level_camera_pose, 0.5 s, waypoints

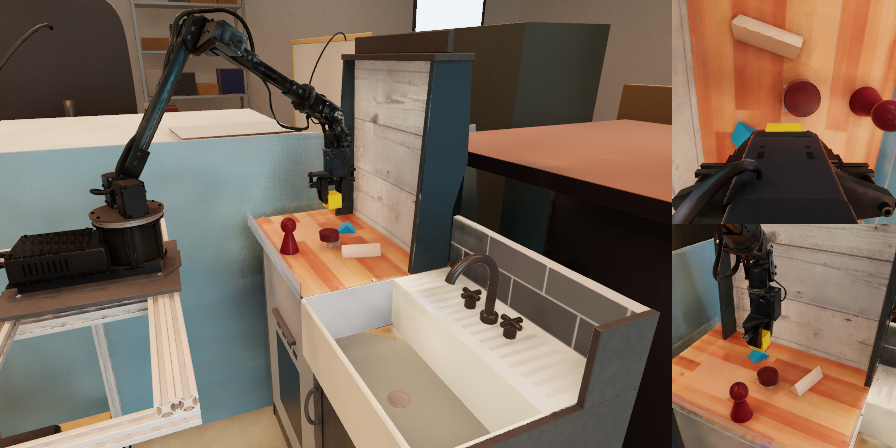R -8 267 867, 1 100 1, -90 1 -43, 29. Camera 362, 0 35 94, 100 0 0
R498567467501600501410501457029

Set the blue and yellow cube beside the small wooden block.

R492579472500600500409500460000
